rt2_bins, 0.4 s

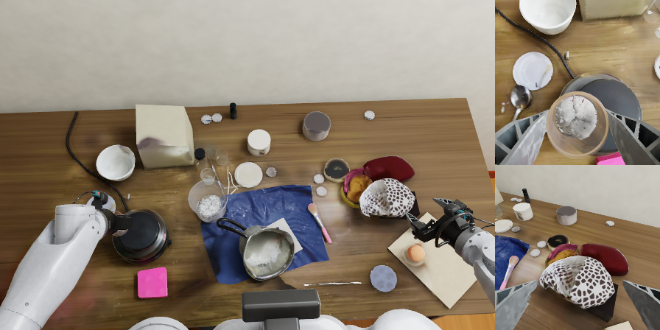R 351 -406 207, 76 30 -58, 38 -93 2, 82. L 363 381 160, 38 -3 -92, -6 -100 1, 53. Camera -34 51 1291, 43 -2 -90, -4 -100 0

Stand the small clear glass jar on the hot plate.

0 128 128 128 128 128 128 2 127 99 113 129 129 127 145
